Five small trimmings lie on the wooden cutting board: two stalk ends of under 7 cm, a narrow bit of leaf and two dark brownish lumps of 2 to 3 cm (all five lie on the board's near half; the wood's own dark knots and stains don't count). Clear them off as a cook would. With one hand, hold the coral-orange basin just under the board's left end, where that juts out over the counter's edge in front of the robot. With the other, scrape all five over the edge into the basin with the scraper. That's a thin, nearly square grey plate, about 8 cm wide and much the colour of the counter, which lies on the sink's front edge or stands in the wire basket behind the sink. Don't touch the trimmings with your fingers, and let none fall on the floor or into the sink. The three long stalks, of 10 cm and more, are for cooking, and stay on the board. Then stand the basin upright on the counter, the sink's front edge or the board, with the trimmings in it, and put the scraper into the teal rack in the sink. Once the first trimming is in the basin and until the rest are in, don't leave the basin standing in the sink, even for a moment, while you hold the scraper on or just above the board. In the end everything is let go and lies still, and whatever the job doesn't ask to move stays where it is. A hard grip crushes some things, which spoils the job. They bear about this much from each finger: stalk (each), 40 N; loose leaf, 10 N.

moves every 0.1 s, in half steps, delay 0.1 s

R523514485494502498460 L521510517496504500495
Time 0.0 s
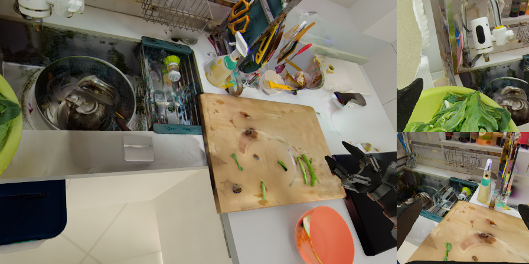C552 R648602324445529579582500557101e670618183 L451602311504526596600498496100e446612153

R545528472490504496460 L544522534492508502495
R576542458484510491469e486426449 L573536554486512503500e425430560
R591552450480512491488e485406443 L591544565482516503500e410414588
R599560443477512489500 L605552571478520503500
R599560443479512489500 L602550575480518503500
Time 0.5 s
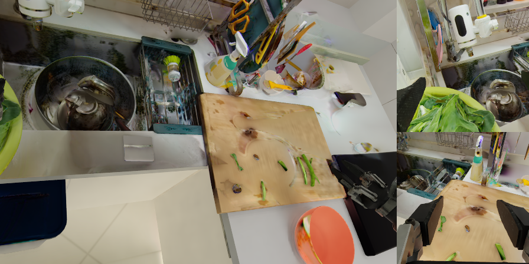C552 R663611315451541577585502552062e668606176 L466609323512536592599498488096e433600167

R599556443480512491500e487426475 L603556571478514503500
R599556443478512491500e491420480 L607560565476512503500
R599562439476512491500 L612562552476508503500
R599560441479512489500 L612564540476504503500
R599560441478512491500 L617570522474498503500
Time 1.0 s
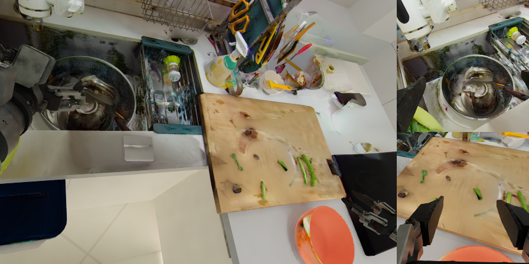C552 R687626301463558572590502544061e666591171 L493623339519554582598496479096e419582208

R597558441478510491500e508460506 L616570512472492505500
R597558441478510491500 L618570494472488505500
R597558441478512491500 L617566484474484505500
R595558441478512491500 L618568472474480505500
R593556441480510491500 L616568468474478505500
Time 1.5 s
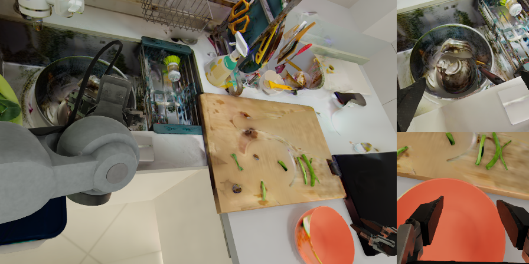C552 R709639287474572564593502536061e668584173 L518639339510572569599495491096e428570250

R579548450482510491500 L616568466474478503500
R566540459486508493500 L614568468474476503500
R535520480492504496500e510510508 L589574478480482503500e628506592
R512508493e504516502 L567580489486488501500e597516561
R500498504 L524580499494492502500
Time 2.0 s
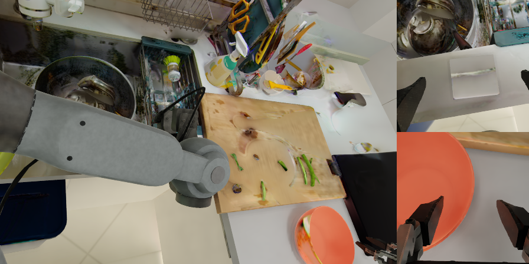C552 R726651276484582554596500529061e671581176 L547659330495586551599498513096e462570287

L506578504
L494550502
L496520498
hold
hold
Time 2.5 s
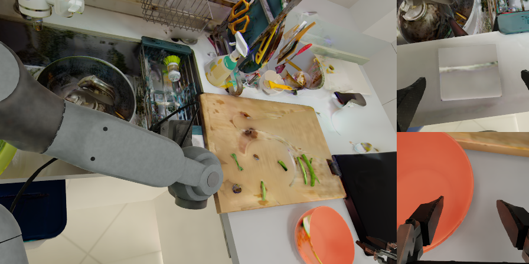C552 R726650276484582555596499529061e671582176 L548671330493587549599499515096e468575291

R499514512 L500510500
R499528526 L500520500
R494538532 L496528498
R494540532 L496526498498498502500
R495538526 L496526498
R493534524 L498526498
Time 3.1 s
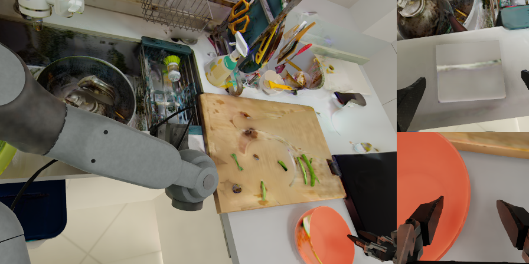C552 R726657282484582555596499529061e673586179 L548675330493587549599499515096e469577292

R491534522 L498518498
R491534522 L498508498
R493522514500500502460
R498510504500500502460
R500502500500500500460
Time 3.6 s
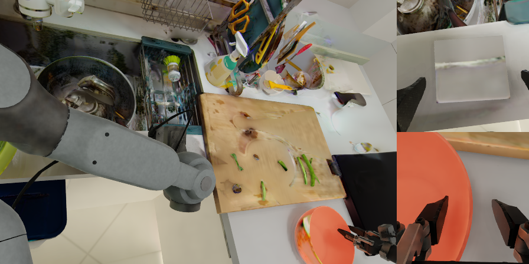C552 R725664287483582555596500529051e675589181 L548678330493587549599500516096e470579292

R500502500500500500468
R498502502500500500480
R500502500500500500493
R500502500500500500494
R500502500500500500494
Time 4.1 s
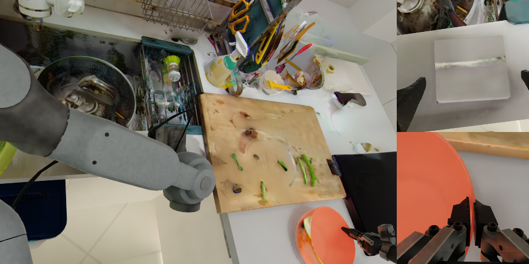C552 R725664287483582555596500529007e675589181 L548678330493587549599500516096e470579292

R500502500500500500494
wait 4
L500502500
L500506500
L500508500
L500510500
L502510500
L502510498
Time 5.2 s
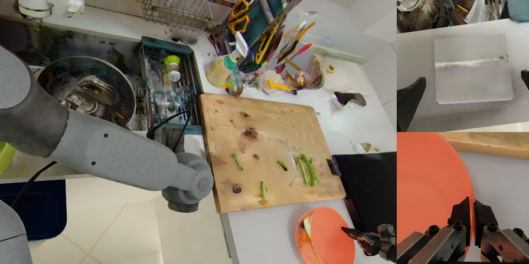C552 R725664287483582555596500529007e675589181 L547679330492587549599500516096e470580292

L502508498
L502508500
L502508500
L502508500
L502510500
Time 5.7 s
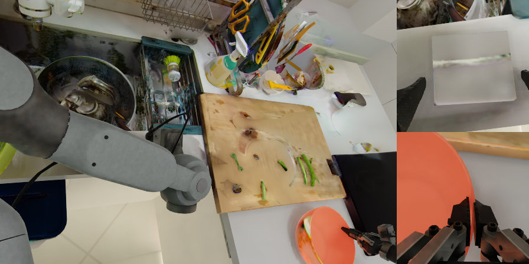C552 R725664287483582555596500529007e675589181 L548681330493587549599499516096e470581292

L500512498
L500500500
L500500500500500500500
L500498500
hold
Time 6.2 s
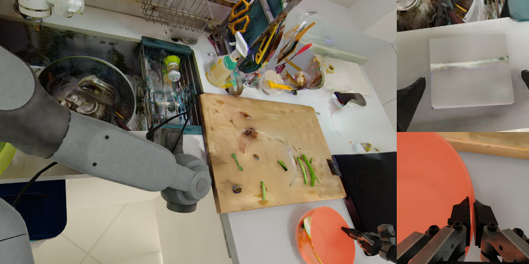C552 R725664287483582555596500529007e675589181 L548681331493587549599499516096e470581293

L500496498
L500494498
L500494498500500500470
L502496498500500500470
L502498498500500500477
L500500496500500500484
L500502496498502500484
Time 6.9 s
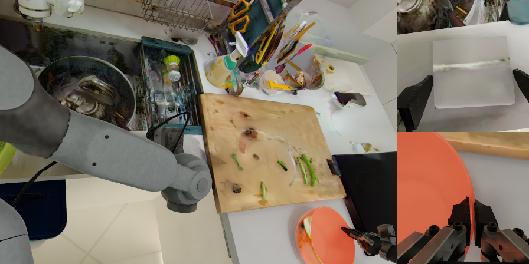C552 R725664287483582555596500529007e675589181 L548680331493586550599499516083e470581292

L500502496498502500484
hold
hold
hold
hold
R500472500 L500478498
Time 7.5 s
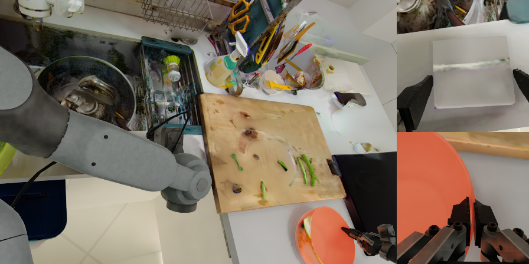C552 R725664287483582555596500529007e675589181 L548680331493587550599499516083e470580292

R500444500 L500454498
R498418504 L500434504504502500490
R494410506500496500495 L500430506506506498490
R467422526500488498495 L492440502508516494490
R444438545500482498495 L486450501512526493490
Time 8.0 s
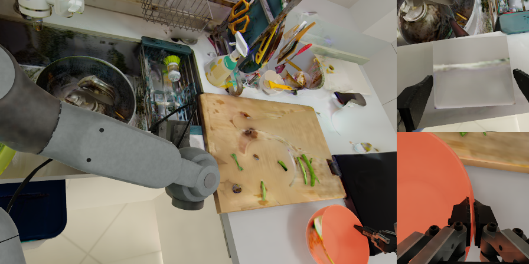C552 R723650287482582554595500531007e675584181 L547670330495586551599498512083e465575289

R409466568502472500495 L478460497512530493490
R394482579502468500495e524508531 L476464493512532493490
R386492582500466500495 L474466495514532493490
R384488582502466500495 L474468493514532493490
R386490578500466500495 L472468493512532493490
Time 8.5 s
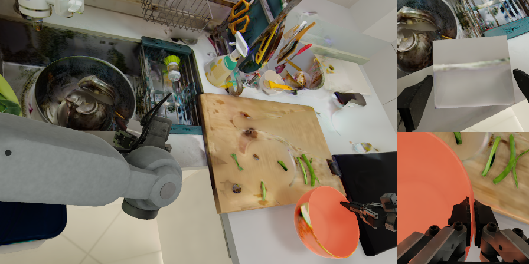C552 R700644304470582549585500553007e680582189 L543660330517579559598491483083e446570273

R386492576500468500495 L472468493512532493490
R382494572500468500495 L472466497514530493490
R378494568502468500495 L472468495514530493490
R377494562502468500495 L472468497512530491490
R375496558500468500495e528518579 L470468497512530491490
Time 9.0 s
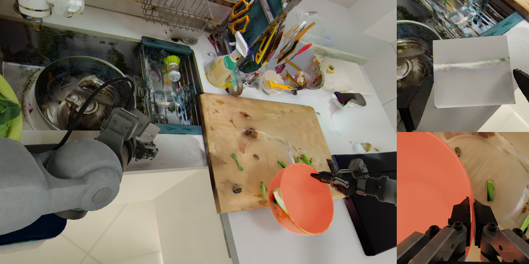C552 R671644323458582539567500574007e688583204 L538651329541569559588488453083e428571249

R373498552500470500495e524520581 L466468502514530493490
R369496548502470502495 L466468504514528493490
R368500540500472502495 L466468506512528493490
R366500535500472500495 L468468504512530493490
R364502527500472500495 L466466508514528493490
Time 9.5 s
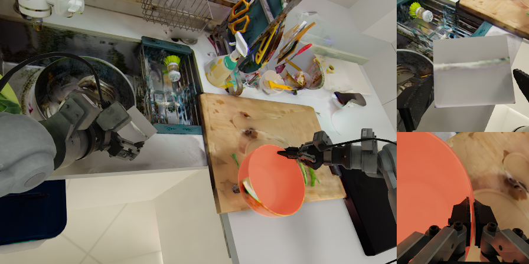C552 R643644334450582528549500587007e694586223 L534644327562560551570488430083e420574230

R365500523500474500495 L466466508514528493490
R365502521500474502495 L466466506514528493490
R365502519502474502495 L466466508514528493490
R367504519500476500495 L468468508514530491490
R365504517500474500495 L468468508514530493490
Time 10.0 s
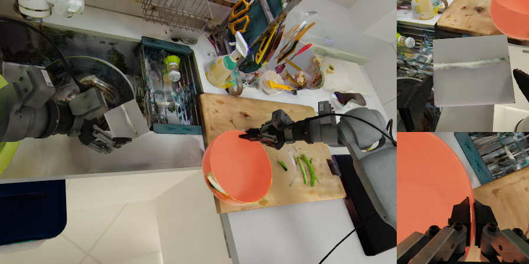C552 R610646341445582516528500596007e694588248 L528636325579549537546493412083e419576223

R365504517500474502495 L470476509512524495490
R371504520500476502495 L475476511510520494490
R371506520498476500495e444486619 L486488507506510498490
R371506522498476500495e432478619 L492496510
R373504526500476500495 L500498504
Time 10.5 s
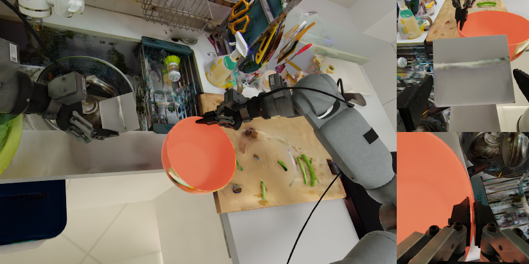C552 R572649346443582502504500600007e681589281 L523630325588542524527499404083e420575227

R371502526502478500495 L500496504
R379504522500480500495 L500496502
R387504520500480500495e408478582 L500496502
R419514518500486500495e427476558
R445518515500490500495
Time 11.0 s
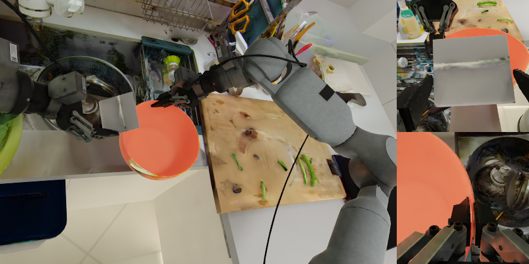C552 R542651350443582491484500599007e661586304 L522630326588542524527499404083e420575227

R471528511
R482532505
R494538502
R496536498e494496504
R498536496e494494504
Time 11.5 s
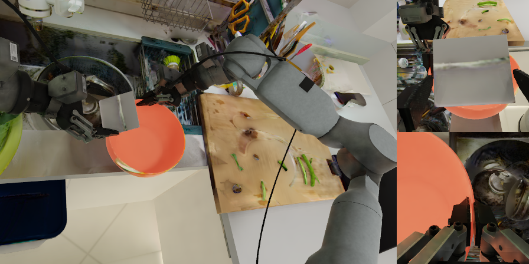C552 R536658352444582489481500598007e654586310 L522629326588542524527500404083e420575227

R502536498
R498518500
R500512500
R500506498
R500504498
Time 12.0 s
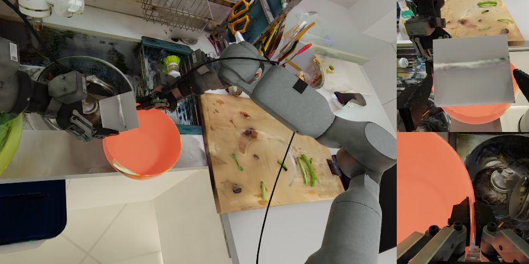C552 R536663352443582489481500598007e653586310 L522629326588542524527500404083e420575227

R500504498
R500504498
R500504498
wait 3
R500502498500498500534
R500502498500498500534
R500500498500500500528
R498494502500500500510
R498494500
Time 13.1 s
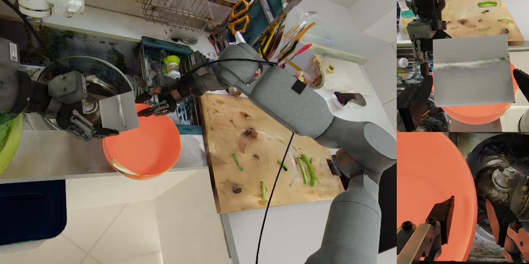C552 R536665352444582489481500598039e653586310 L522629326588542524527500404083e420575227

R498496502
hold
hold
R514476503
R530454505
R544436508502500502540
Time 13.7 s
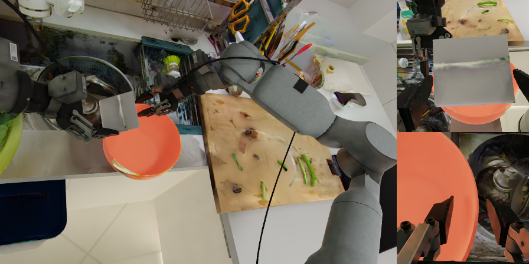C552 R538662352444582488480501598040e654585309 L522629326588542524527500404083e420575227

R546430500500500504540
R549420482500498508540 L520504505
R550412466499496514532e556472451 L542508510
R552406457499494516520e561474443 L560512507
R556408453497492514510 L562514507
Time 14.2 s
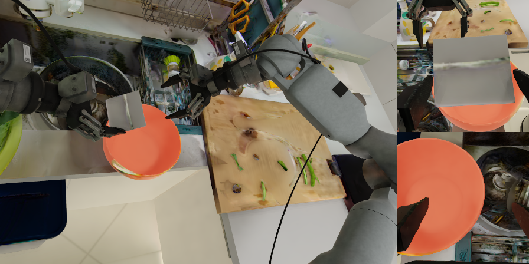C552 R550642348438577486479500598094e665579300 L527630328587542525528500404083e421575231

R554410453497492514500 L562512507
R552410455499494516500 L562512509
R528440459499496514500 L562512509
R504472464500496510500 L562514507
R477510471 L560512507
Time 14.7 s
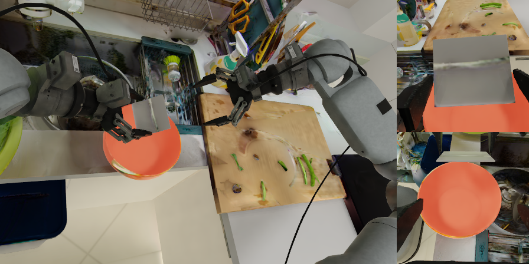C552 R561622337430569481474499596100e677578287 L542633331587542525528500404083e424573242

R465530482 L558512507
R477528487 L534506504
R492514492e496492504 L512504499
Re498490500
hold
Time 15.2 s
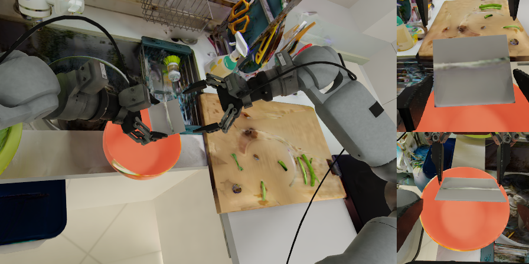C552 R556626334429568480473499596100e676578288 L550634332587542525527500404083e427573249

hold
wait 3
R490510498
R478520495
R473526489
R475528489498498502500
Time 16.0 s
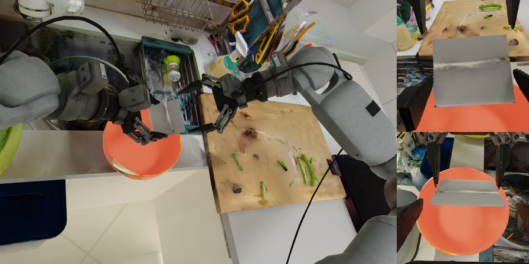C552 R553628334429568481473498596100e675578289 L550634332588542525527500404083e427573249

R475526489
R475528489
R482516491498500500465
R494508494498500500465
R500502500500500500473
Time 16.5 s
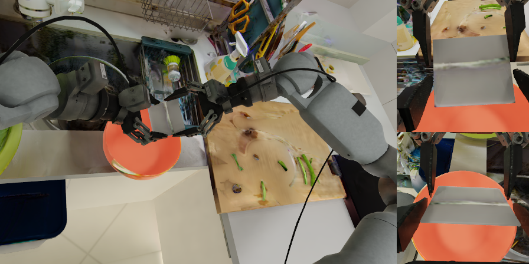C552 R548633332429567480472499596088e673579292 L550635332588542525527500404083e427573249

R502502500500500500482
R502502500500500500482
R500502500500500500482
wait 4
L502500498500500500518
L502498498500500500518
L500500498500500500515
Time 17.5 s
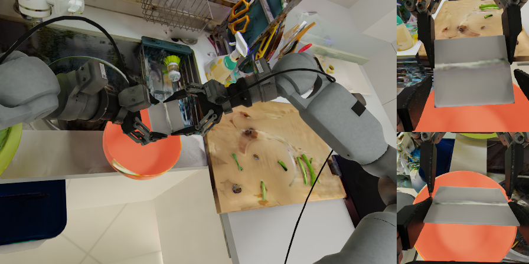C552 R548633332429567480472499596084e673579292 L550635332588542525527500404084e427573249

L500500502500500500505
hold
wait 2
R522480505 L476490495
R542462510 L457478488
R577468518505504486490 L442484497498496506460
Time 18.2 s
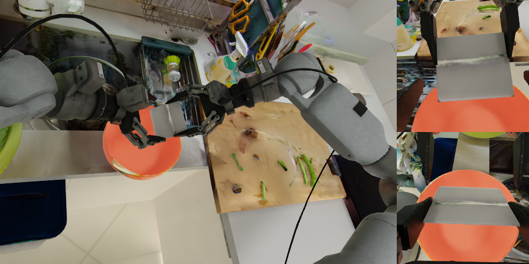C552 R549633331429567479471500596084e674579291 L550634331588541524526499404100e427573248

R601482515507506474490 L444496505495494512460
R618492510510506466490 L455518524493488522468
R626502506510504462490 L466536540491484528488
R626504502510504460490 L476542545489486529500
R626506502510506460490e520474459 L474542547489486529500
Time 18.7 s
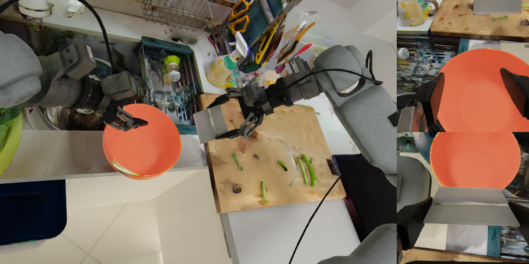C552 R579630334450585486475501597084e681574280 L537637336578557528535498406060e426568244

R626508496510506464490e519456449 L472542549489486529500
R629510490508504464490 L474542547489486529500
R629516482508504468490 L476536541491486526500
R629518476507504470490 L480530533493488522500
R626526464505504476490e516460413 L487518517495494512500
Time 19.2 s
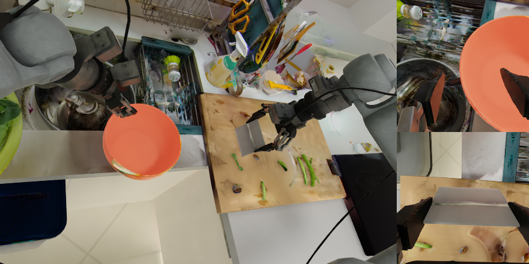C552 R612634332478598495479501598084e685564266 L531647347558576530547499412060e433561255

R622528458505504478490 L496506506
R619532450503502484490 L496502502e512474503
R611534443503502488490e511480400 Le516468503
R607536443502502490490e491444399 L492502502
R607534441503502488490 L496502502
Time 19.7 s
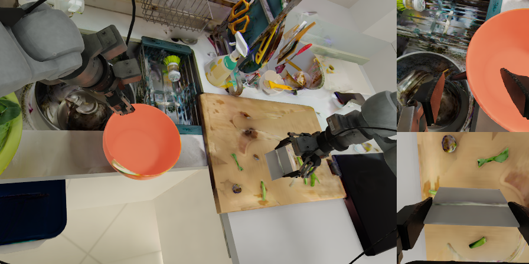C552 R642642321494600499481500598084e688558245 L530648348555578530548500412060e437557257

R584544452500504490490
R560550465500502494490e474448469 Le512476503
R529558479e478458499 Le514472503
R515562487
R500542490
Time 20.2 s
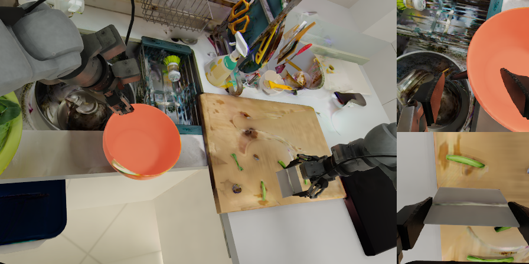C552 R658654314500600501482499598084e683546233 L530648348555578530548500412060e438554258

R498516494
hold
hold
hold
hold
